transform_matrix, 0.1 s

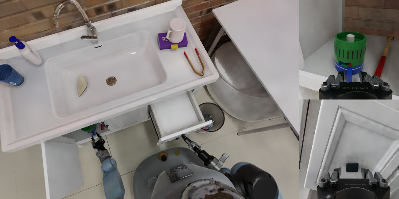R 214 -141 348, 91 40 -15, 0 -36 -93, 50. L 467 423 40, 87 25 -43, 28 -96 1, 36. Camera 201 73 1339, 28 -10 -95, -34 -94 0
right matrix: 0.424 -0.004 0.905 0.214 -0.846 -0.357 0.395 -0.141 0.322 -0.934 -0.155 0.348; gripper: 0.050
left matrix: 0.409 0.278 0.869 0.467 0.128 -0.961 0.247 0.423 0.903 0.010 -0.428 0.040; gripper: 0.036

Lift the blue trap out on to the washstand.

left matrix: 0.416 0.279 0.865 0.478 0.127 -0.960 0.248 0.431 0.900 0.007 -0.435 0.023
